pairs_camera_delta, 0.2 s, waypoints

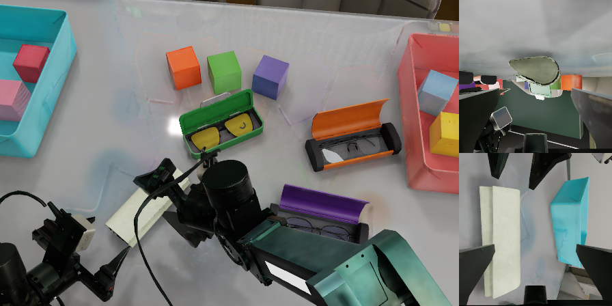R -127 78 722, -81 -12 57, -37 -66 -66, 97. L -211 145 737, 55 -42 72, -79 -53 29, 83. Camera 762, 0 -48 -87

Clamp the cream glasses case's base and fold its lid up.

R: position x=+0 y=+1 z=+2 rotation rx=+0.1 ry=+0.0 rz=+0.0 grip=-1 | L: position x=+4 y=+5 z=+16 rotation rx=+0.0 ry=-0.1 rz=-0.1 grip=+1
